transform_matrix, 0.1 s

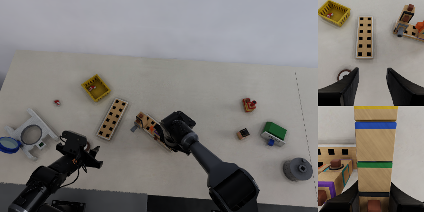R 281 -78 89, 1 -1 -100, -59 -81 0, 31. L 234 217 161, 58 -20 -79, -33 -94 -1, 44. Camera 71 -36 966, 39 2 -92, 6 -100 0
right matrix: 0.807 -0.590 0.005 0.281 -0.590 -0.807 -0.009 -0.078 0.009 0.004 -1.000 0.089; gripper: 0.031
left matrix: 0.741 -0.332 0.584 0.234 -0.266 -0.943 -0.200 0.217 0.617 -0.007 -0.787 0.161; gripper: 0.044

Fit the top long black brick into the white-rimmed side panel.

right matrix: 0.816 -0.578 0.004 0.280 -0.578 -0.816 -0.010 -0.077 0.009 0.006 -1.000 0.086; gripper: 0.000
left matrix: 0.741 -0.333 0.584 0.235 -0.267 -0.943 -0.199 0.217 0.617 -0.008 -0.787 0.161
